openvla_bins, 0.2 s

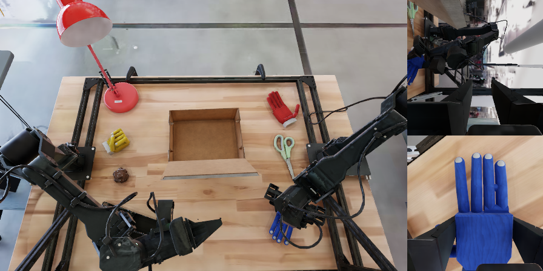R 271 254 744, -4 69 72, -86 -39 32, 61. L 27 188 489, 94 -30 17, 4 -39 -92, 21. Camera 834, 1 -40 -92

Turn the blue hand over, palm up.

128 128 128 128 128 128 64 104 182 156 139 123 127 69
